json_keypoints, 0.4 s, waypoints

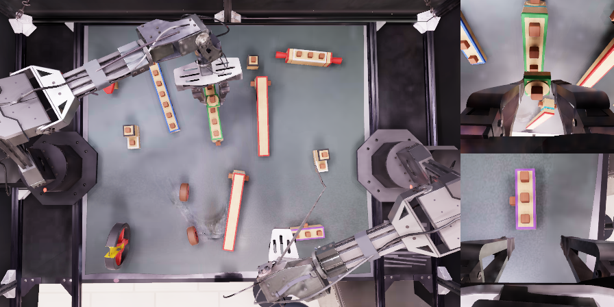R -213 -157 91, 3 -37 -93, -100 -7 0, 52. L 166 36 118, -37 -7 -93, 17 -99 0, 30. Camera 0 -1 846, 4 -1 -100, -1 -100 1
{"right": {"points": [-216.8, -112.4, 202.2, -177.2, -154.6, 91.0, -249.4, -159.7, 90.8]}, "left": {"points": [210.3, 44.0, 229.7, 170.6, 11.2, 118.5, 161.9, 60.8, 118.3]}}

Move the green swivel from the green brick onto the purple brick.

{"right": {"points": [-198.7, -132.6, 157.4, -158.7, -175.0, 46.3, -232.1, -180.1, 46.1]}, "left": {"points": [210.3, 44.1, 229.6, 168.0, 26.2, 118.3, 164.5, 45.9, 118.2]}}
